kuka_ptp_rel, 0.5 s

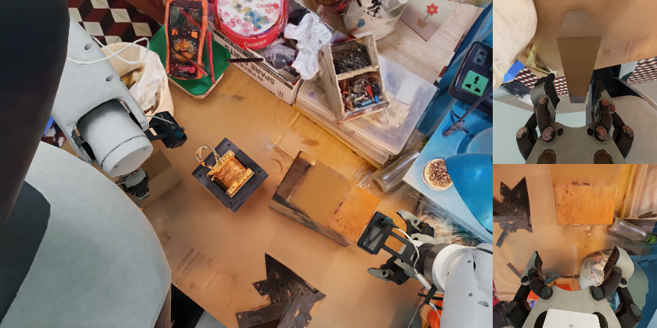R joints -58 -25 35 -73 -98 -53 -18, 330 -372 130, 5 46 -89, 100 1 6, 121. L joints 0 -75 47 -112 -61 49 -3, 161 101 159, -12 5 -99, -33 -94 -1, 69. Camera 135 -178 1099, 18 12 -98, 55 -84 0

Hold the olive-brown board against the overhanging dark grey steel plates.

R: PTP_REL {A1 1.50, A2 -2.91, A3 -1.37, A4 -15.43, A5 22.62, A6 3.41, A7 44.74}
L: PTP_REL {A1 -1.27, A2 -3.56, A3 3.69, A4 1.63, A5 -4.08, A6 -4.15, A7 2.81}
L: GRIP(0.0)
